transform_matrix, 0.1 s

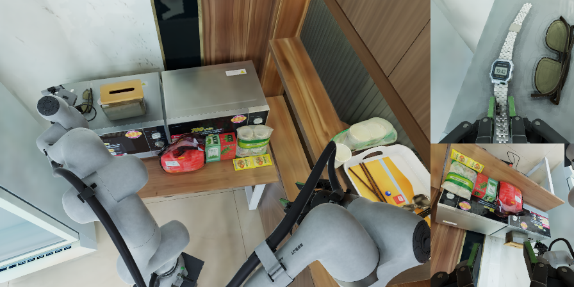R 254 -126 598, 35 56 -76, -90 42 -11, 57. L 354 847 323, 33 45 -83, 79 -61 -2, 15. Camera -88 -41 1331, 48 20 -85, 39 -92 0
right matrix: -0.257 -0.902 0.346 0.254 -0.718 0.418 0.556 -0.126 -0.646 -0.106 -0.756 0.598; gripper: 0.057
left matrix: 0.515 0.790 0.332 0.354 0.650 -0.612 0.449 0.847 0.558 -0.016 -0.829 0.323; gripper: 0.015

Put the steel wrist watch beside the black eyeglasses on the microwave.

right matrix: -0.408 -0.808 0.424 0.216 -0.641 0.585 0.497 -0.161 -0.650 -0.069 -0.757 0.597; gripper: 0.056
left matrix: 0.499 0.799 0.335 0.357 0.660 -0.601 0.451 0.856 0.562 -0.004 -0.827 0.310; gripper: 0.000
